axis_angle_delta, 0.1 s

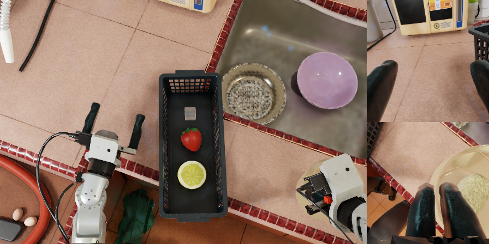R 220 -233 116, 48 27 -83, 38 -92 -8, 4. L 377 143 72, 98 -20 -4, -20 -97 -15, 73. Camera 76 5 922, 32 1 -95, 2 -100 0

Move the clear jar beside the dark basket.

right position: 0.3 1.0 2.1; rotation: 0.02 0.02 1.00 6.3; gripper: 0.0
